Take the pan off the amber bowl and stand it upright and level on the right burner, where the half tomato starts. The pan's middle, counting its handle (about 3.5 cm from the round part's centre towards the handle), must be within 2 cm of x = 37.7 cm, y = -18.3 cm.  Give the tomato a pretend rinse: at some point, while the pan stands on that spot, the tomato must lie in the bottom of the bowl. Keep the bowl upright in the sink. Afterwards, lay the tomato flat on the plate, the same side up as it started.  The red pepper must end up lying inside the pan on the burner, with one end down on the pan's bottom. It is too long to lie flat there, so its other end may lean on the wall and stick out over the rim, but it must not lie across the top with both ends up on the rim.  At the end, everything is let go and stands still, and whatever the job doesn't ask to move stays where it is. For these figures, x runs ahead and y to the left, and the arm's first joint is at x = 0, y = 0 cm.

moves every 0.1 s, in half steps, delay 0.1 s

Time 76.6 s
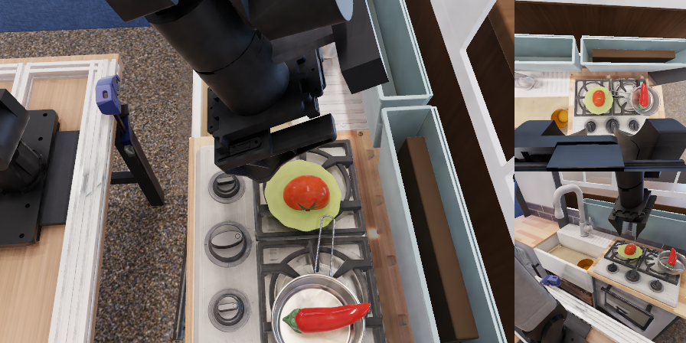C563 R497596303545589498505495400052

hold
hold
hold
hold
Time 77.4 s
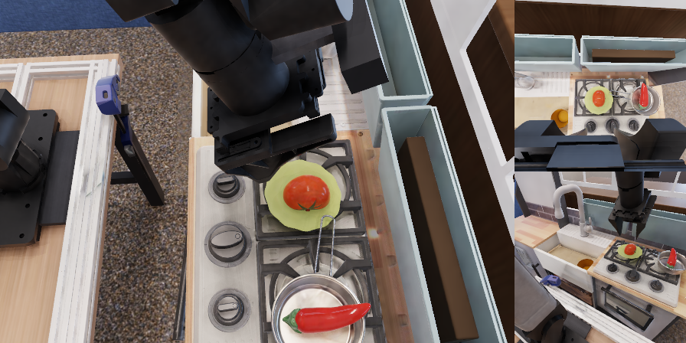C563 R497596303545589498505495400052

hold
hold
hold
hold
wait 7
done
